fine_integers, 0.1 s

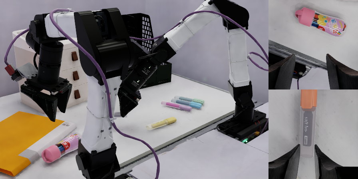R 270 18 58, 39 51 -77, 79 -62 0, 23. L 229 289 152, 20 11 -97, 50 -87 0, 53. Camera -589 723 580, 69 -62 -37, -66 -75 0
26979,1830,5782,-24296,-11799,-8752,2327,22919,28889,15241,-29634,-7972,-3389,5250

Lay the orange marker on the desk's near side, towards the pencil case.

23593,2649,5047,-24458,-11520,-8920,0,22912,28904,15227,-29626,-7983,-3387,5204
